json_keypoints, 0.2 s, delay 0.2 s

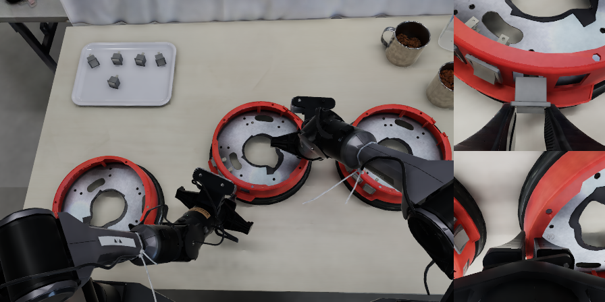R 338 -104 63, 27 -2 -96, 5 100 0, 8. L 225 68 53, 58 -28 -77, -42 -91 1, 23. Camera 0 1 853, 38 8 -92, 6 -100 -7
{"right": {"points": [305.7, -102.1, 178.3, 337.2, -118.0, 62.7, 338.6, -89.9, 62.6]}, "left": {"points": [155.3, 101.2, 144.7, 215.7, 48.4, 52.9, 234.0, 87.7, 52.5]}}

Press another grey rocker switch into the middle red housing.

{"right": {"points": [301.0, -102.0, 169.1, 329.8, -115.1, 52.9, 330.7, -95.1, 52.6]}, "left": {"points": [158.1, 98.6, 142.7, 220.0, 49.4, 50.5, 235.5, 82.7, 50.6]}}
